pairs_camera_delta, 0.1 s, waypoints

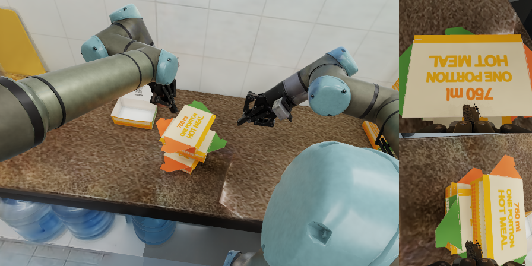R 131 -39 762, -67 40 63, -66 -70 -26, 0. L -88 -79 814, 35 74 57, -39 67 -63, 1. Camera 772, 9 -66 -75

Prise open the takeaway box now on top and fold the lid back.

R: position x=-5 y=+19 z=+12 rotation rx=+4.6 ry=-1.1 rz=+2.6 grip=+1 | L: position x=+1 y=+0 z=-1 rotation rx=-0.1 ry=+0.4 rz=+0.2 grip=-1
